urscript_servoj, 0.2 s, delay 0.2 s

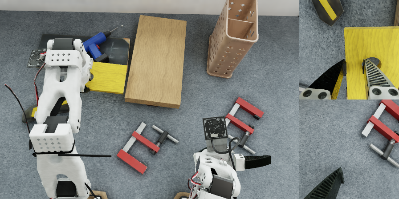R joints 10 -105 89 70 -64, 128 -163 58, 55 -19 -81, 7 -96 27, 110. L joints -9 31 -34 89 -6, 264 133 76, 7 -1 -100, 99 -7 7, 20. Camera 3 5 560, 42 -3 -91, 3 -100 5
servoj([0.1776, -1.8244, 1.5540, 1.2219, -1.1110]) # right
rq_move(0) # right
servoj([-0.1521, 0.5475, -0.5859, 1.5463, -0.1024]) # left
rq_move(210) # left

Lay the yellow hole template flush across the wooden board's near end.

servoj([0.0692, 0.4753, -0.5004, 1.5143, 0.1025]) # left
rq_move(255) # left
